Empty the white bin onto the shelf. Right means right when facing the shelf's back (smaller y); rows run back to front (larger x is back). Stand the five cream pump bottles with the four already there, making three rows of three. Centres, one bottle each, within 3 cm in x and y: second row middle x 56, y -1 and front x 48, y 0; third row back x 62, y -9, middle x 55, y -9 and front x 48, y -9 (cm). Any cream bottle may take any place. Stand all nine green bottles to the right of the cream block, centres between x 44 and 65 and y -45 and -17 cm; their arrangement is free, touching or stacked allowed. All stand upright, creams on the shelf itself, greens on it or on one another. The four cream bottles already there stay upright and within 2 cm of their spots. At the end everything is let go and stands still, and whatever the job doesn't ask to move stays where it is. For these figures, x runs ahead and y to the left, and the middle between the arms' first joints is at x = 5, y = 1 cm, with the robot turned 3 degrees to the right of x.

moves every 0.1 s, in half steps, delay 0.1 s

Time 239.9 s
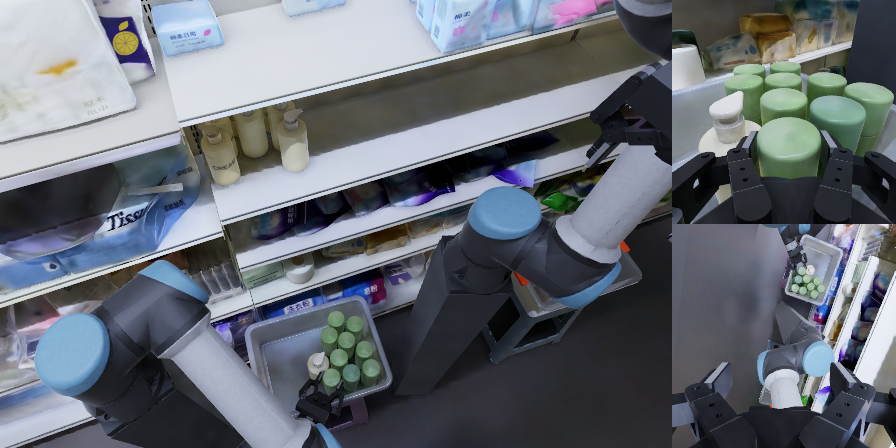C559 R567586309499599510443491582085 L496863333541531586590500457051

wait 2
L500492500
L500484500
L500474500
L502468498
L502464498
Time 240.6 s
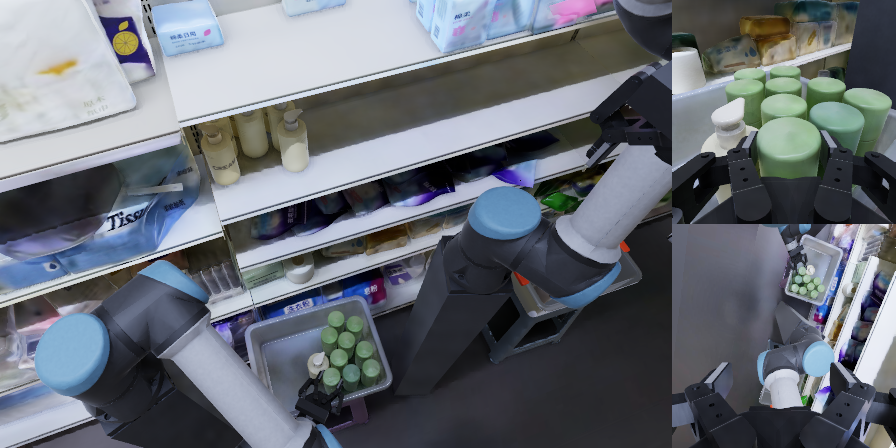C559 R567586309499599510443491582085 L495859333541531586590500457051

L502464498
L502464498
L502466498
L502466498
L502464498
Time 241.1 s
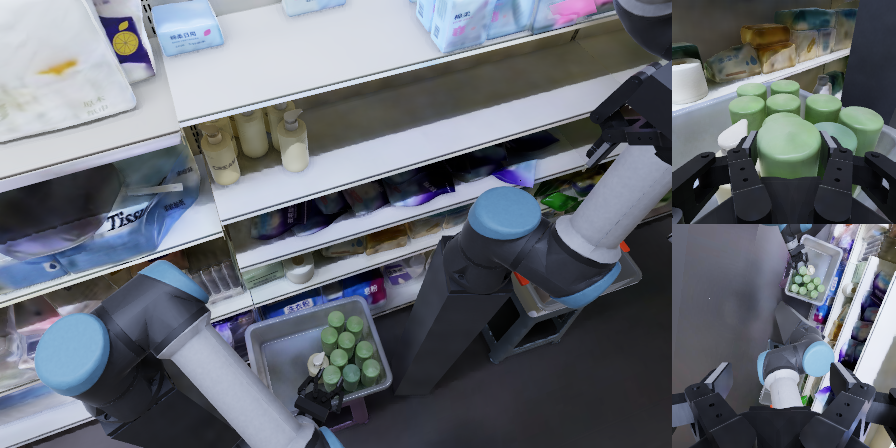C559 R567586309499599510443491582085 L496852333541531586590500457051

L502462498
L502462498
L502464498
L502464498
L502464498
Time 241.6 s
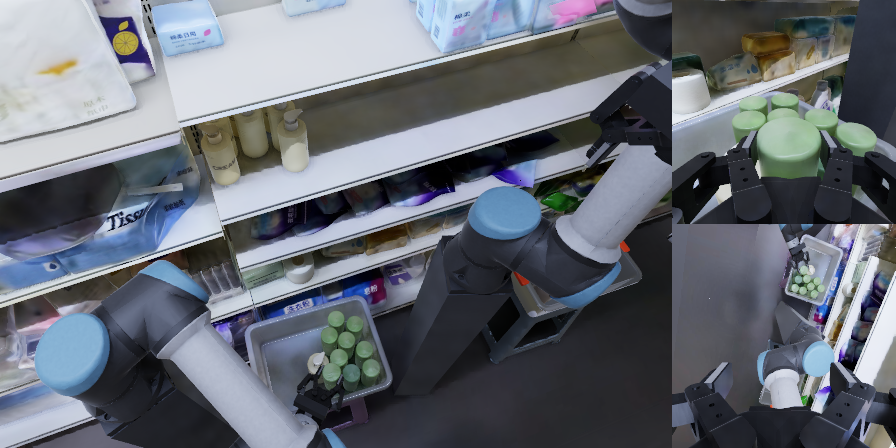C559 R567586309499599510443491582085 L496845333541531586590500457051

L500472500
L500470500
L500468500
L502462498
L502464498
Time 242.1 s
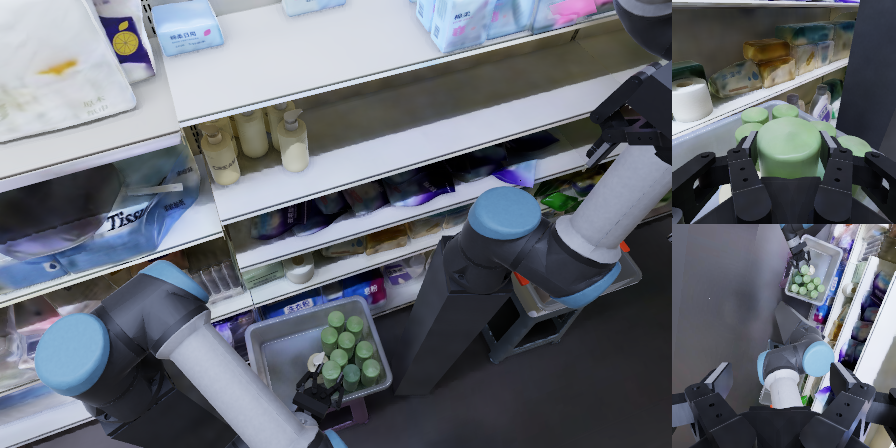C559 R567586309499599510443491582085 L496838333541531586590500457051

L502464498
L502464498
L502462498
L500470500
L500470500
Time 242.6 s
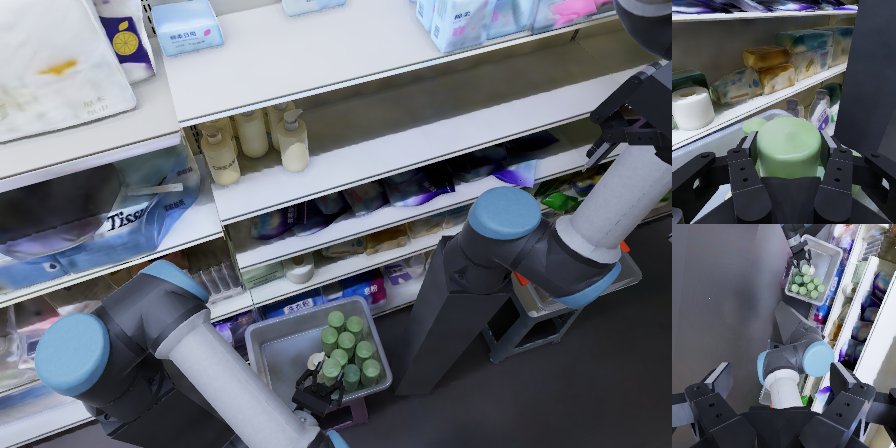C559 R567586309499599510443491582085 L496831333541531586590500457051

L500470500
L502462498
L502464498
L502462498
L500464500
